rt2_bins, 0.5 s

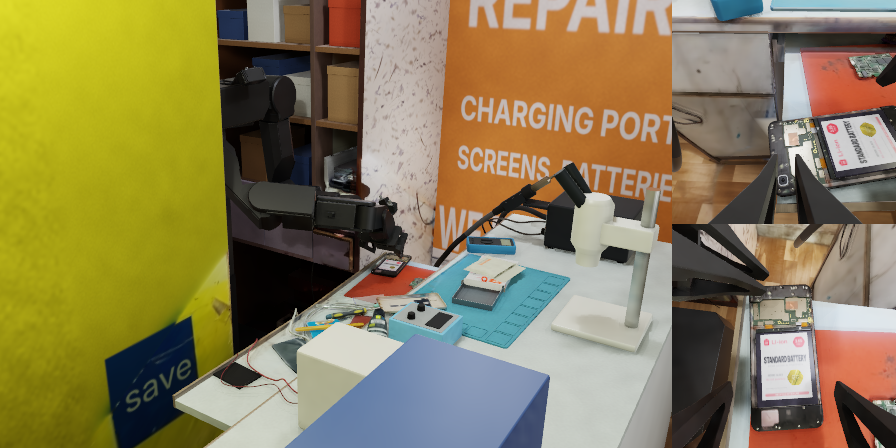R 501 90 57, -8 56 -82, 99 14 0, 79. L 460 186 40, 84 3 -54, 3 -100 -1, 13. Camera 1391 -1458 789, -53 77 -34, 82 57 0

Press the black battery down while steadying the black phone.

0 128 128 128 127 128 127 50 126 129 125 127 129 127 216
